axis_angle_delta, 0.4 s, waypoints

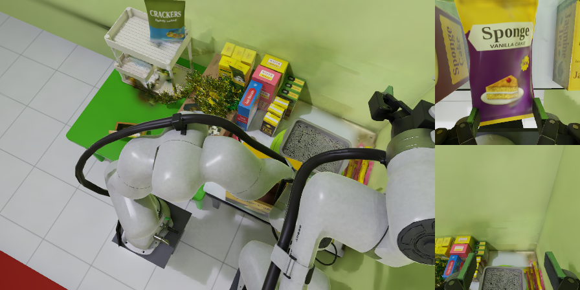R 370 -290 741, 91 0 -42, 0 -100 0, 91. L 183 -290 86, 18 0 -98, 3 -100 1, 72. Camera -68 -78 1239, 35 17 -92, 43 -90 0

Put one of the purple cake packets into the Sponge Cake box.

right position: 0.0 0.0 0.0; rotation: 0.83 0.55 -0.11 0.1
left position: 2.8 -0.3 16.6; rotation: 0.09 0.41 -0.91 13.0; gripper: 7.1
